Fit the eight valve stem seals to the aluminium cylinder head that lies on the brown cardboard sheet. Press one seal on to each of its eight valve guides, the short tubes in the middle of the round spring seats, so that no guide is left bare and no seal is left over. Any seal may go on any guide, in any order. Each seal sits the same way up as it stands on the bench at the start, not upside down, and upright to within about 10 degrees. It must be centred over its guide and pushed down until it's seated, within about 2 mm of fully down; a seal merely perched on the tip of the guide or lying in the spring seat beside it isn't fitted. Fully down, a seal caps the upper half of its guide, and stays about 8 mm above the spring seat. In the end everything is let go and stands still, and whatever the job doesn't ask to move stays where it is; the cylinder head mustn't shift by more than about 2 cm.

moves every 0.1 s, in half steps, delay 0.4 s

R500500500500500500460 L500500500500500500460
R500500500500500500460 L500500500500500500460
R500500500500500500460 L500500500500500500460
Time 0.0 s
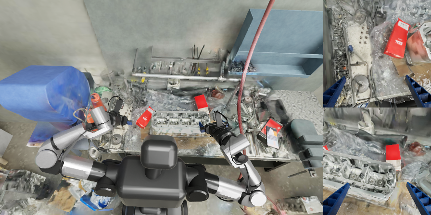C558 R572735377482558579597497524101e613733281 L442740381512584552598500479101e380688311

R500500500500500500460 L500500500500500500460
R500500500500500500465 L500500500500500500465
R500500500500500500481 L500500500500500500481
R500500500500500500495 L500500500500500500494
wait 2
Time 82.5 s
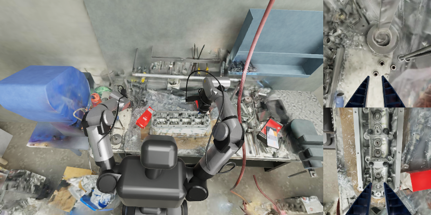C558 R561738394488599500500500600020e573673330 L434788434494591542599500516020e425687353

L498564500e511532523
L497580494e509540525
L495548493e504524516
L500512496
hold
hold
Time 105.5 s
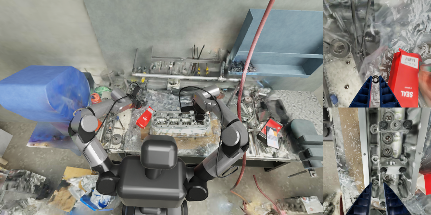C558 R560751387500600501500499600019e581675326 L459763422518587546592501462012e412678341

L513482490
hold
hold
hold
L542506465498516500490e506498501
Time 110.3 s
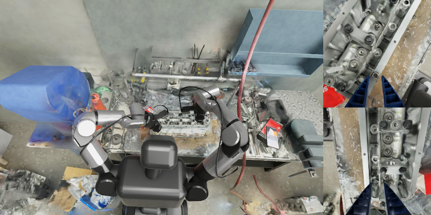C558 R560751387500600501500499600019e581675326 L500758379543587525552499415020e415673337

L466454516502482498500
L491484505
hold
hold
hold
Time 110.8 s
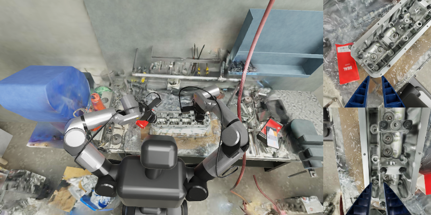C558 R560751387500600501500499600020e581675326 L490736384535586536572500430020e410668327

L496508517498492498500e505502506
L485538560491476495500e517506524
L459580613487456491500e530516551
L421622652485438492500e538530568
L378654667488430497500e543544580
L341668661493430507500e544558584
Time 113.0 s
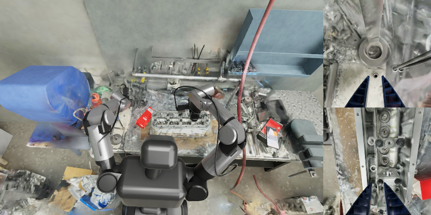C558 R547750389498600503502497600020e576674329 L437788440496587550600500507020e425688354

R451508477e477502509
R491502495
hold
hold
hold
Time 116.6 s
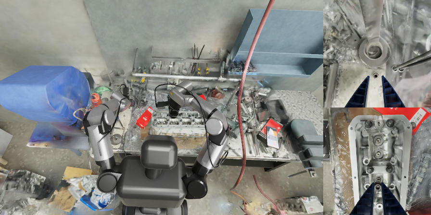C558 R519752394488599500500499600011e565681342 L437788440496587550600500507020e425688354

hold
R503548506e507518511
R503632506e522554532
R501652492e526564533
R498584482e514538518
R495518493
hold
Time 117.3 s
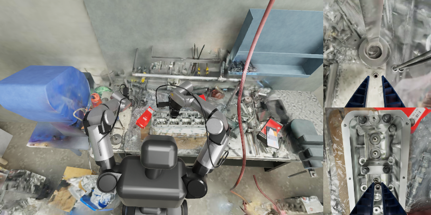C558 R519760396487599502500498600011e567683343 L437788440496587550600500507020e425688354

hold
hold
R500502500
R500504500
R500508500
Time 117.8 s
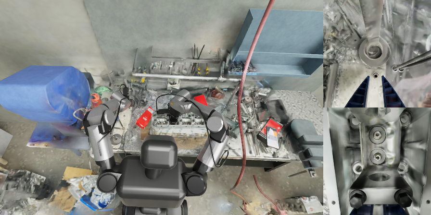C558 R519775394488599500500500600011e569690347 L437788440496587550600500507020e425688354

R500510500
R500510498
R502510498
R502510498
R502512500
R500508500
R500504498
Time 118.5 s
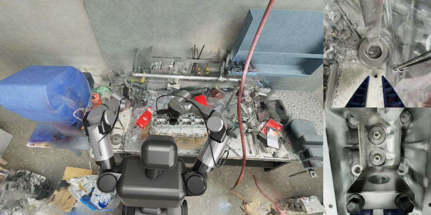C558 R519776394487599501500499600011e570691347 L437788440496587550600500507020e425688354

R500504498
R500504500
R500504500
R500504498
R500504498
R500504498
R500502498500500500514
R500500498500500500510
R502498500500500500506
R502498498
R502492498
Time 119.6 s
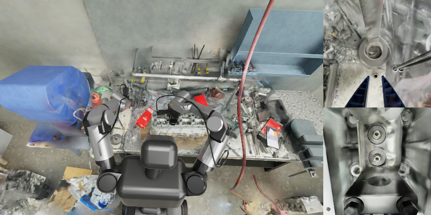C558 R519777394487599501500499600013e570691348 L437788440496587550600500507020e425688354

R502486498
R504450498
R504418500
R517396506
R533392504
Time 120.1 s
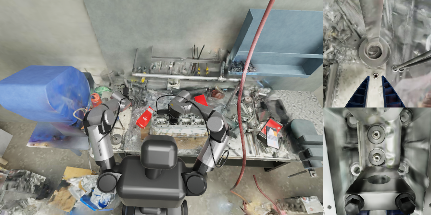C558 R519776394487599501500499600018e570690347 L437788440496587550600500507020e425688354

R545404505
R551418504e505466469
R532456502e498476480
R513484505
hold
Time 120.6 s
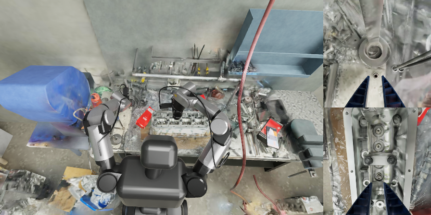C558 R525755394488599500500500600020e571684342 L437788440496587550600500507020e425688354

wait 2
R541508503500520498500e517498488
R615524505500558498500e556498459
R633532499500566500500e567502452
R572518494500534500500e537502472
R514502496
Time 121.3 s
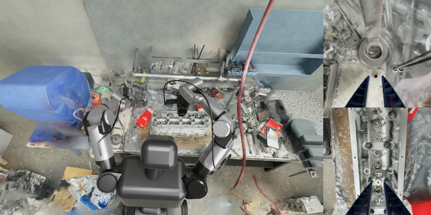C558 R531747394487599501503499600020e573681338 L437788440496587550600500507020e425688354

hold
hold
hold
L498522500e501512508
L498564500e508534521
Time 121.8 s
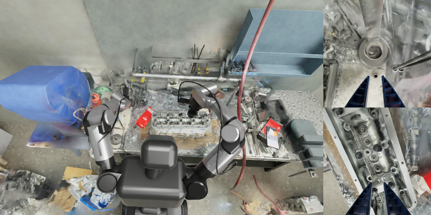C558 R549751394489599505534500594020e582681332 L437788440496587550600500507020e426689354

L499580494e511540525
L497546492e506524513
L498512498
hold
hold
hold
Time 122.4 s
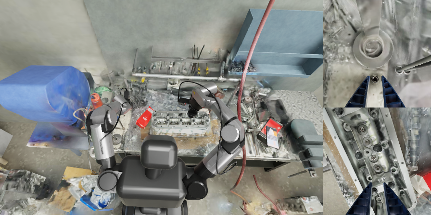C558 R549751394489599505534499594020e582681332 L437798440496586550600500507020e427693357

hold
L500500500498500500480
L500500500500500500479
L500500500500498498489
L498500498498500500489
L500500500500500500489
hold
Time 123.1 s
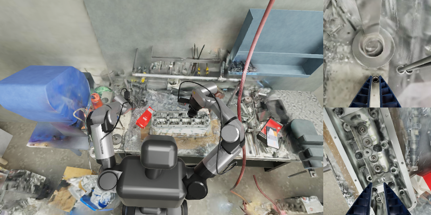C558 R549751394489599505534499594020e582681332 L437799440496587550600500507012e427694358

hold
L504468498
L506436495
L525406487502514498490
L539398471502528498490
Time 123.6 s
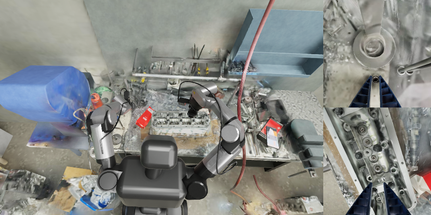C558 R549751394489599505534499594020e582681332 L436799440496587550600500508012e426693357

L554402460502532498490
L561410451502532498490
L563412448502532498490e459468454
L563412448502532498490e461476458
L565412450502532498490
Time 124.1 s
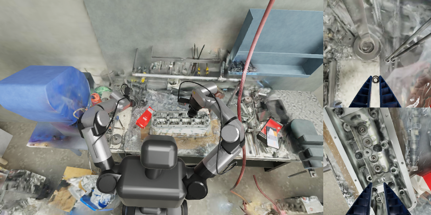C558 R549751394489599505534499594020e582681332 L441780435502587549600501494012e420684350

L564412448500532498490
L563412448500532498490
L562414447502532498490
L537448470502518498490
L513482492
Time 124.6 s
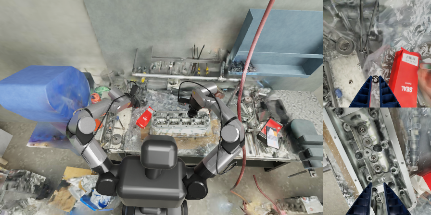C558 R549751394489599505534499594020e582681332 L457758421517587546593501464012e411676339

hold
hold
hold
L551504468500520500490e508496499
L653514380500560500490e526486499
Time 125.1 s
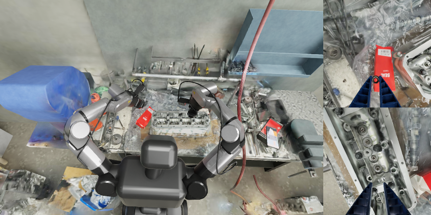C558 R549751394489599505534499594020e582681332 L466745413525587543586500449012e409673334

L708528299500590500490e540478497
L656524315500576500490e534482494
L558512413500532500490e514492496
L512502483500506500490
hold
hold
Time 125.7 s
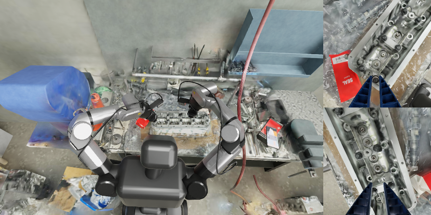C558 R549751394489599505534499594020e582681332 L495749386541587528556500417012e413671334

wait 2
L502528504e507504507
L504576504e517510524
L499592494e517514528
L495552489e510508515
L498514496
hold
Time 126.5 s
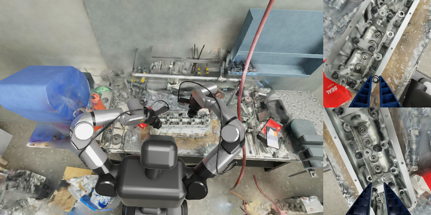C558 R549751394489599505534499594020e582681332 L501753381544586525549500413012e416671334

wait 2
L500504500
L500508500
L498508500
L498508500
L500508498
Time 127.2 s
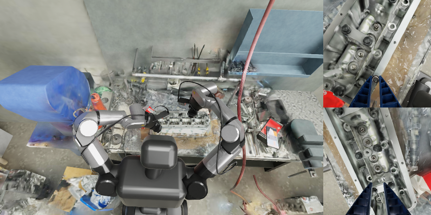C558 R549751394489599505534499594020e582681332 L501762380544587524549500413012e418672338

L500508498
L500506500
L500506500
L500506500
L498504498
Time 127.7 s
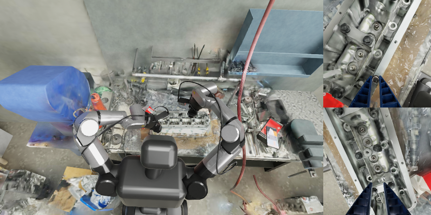C558 R549751394489599505534499594020e582681332 L501764380544587524549500413012e418672338

L498504498
hold
L500500500
hold
hold
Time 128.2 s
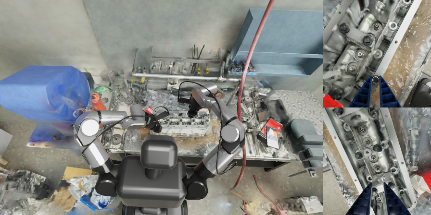C558 R549751394489599505534499594020e582681332 L501764380544587524549500413012e419672338

hold
L500500500500500500514
L500500500500500500509
L500498500500500500505
hold
L502490500
L502482500
L500448502502494500500
L500420504502486498500
L487398512504476498500
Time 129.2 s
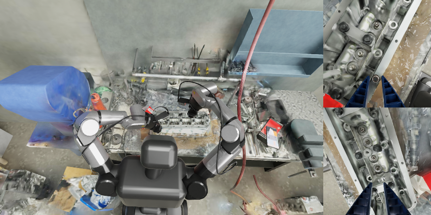C558 R549751394489599505534499594020e582681332 L501765380543587524549500413020e419672338

L466394518502470500500
L452402524502470498500
L443416527502468498500
L464454516502480500500
L493484505
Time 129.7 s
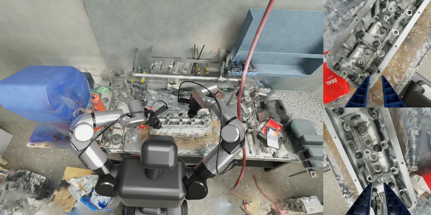C558 R549751394489599505534499594020e582681332 L497748381539587529560500420020e416669332

hold
hold
hold
hold
L493510511496492498500e501502506
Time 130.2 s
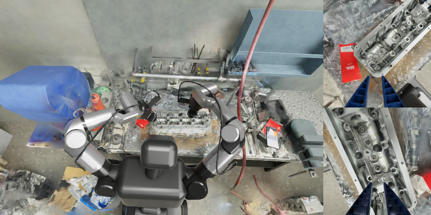C558 R549751394489599505534499594020e582681332 L489735385534587536573500431020e412667326

L473544541485472496500e511508523
L438588578473446495500e521514544
L399630598466424498500e531524561
L365656602468412502500e534534571
L333666592473408509500e533544573
L317656571478412515500e530550569
L323632551486424518500e525550560
L353598531494442517500e519542544
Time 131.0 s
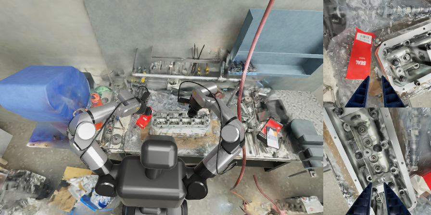C558 R549751394489599505534499594020e582681332 L474755401522592532595488471020e417671334

L407558515497466510500e511526527
L462522504498488504500e503512510
L492504503
hold
hold
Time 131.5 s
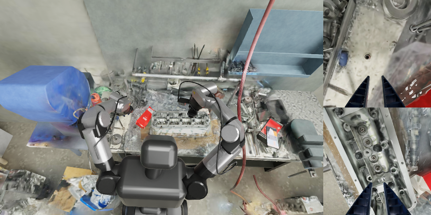C558 R549751394489599505534499594020e582681332 L434788415491597524593499538020e423681348

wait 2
R478498501500496498500e487498510
R421492495499484494500e457490525
R355488481499470488500e420486541
R312494457498462486500e395486548
R307506436497458488500e388494543
R340516426495464491500e401500532
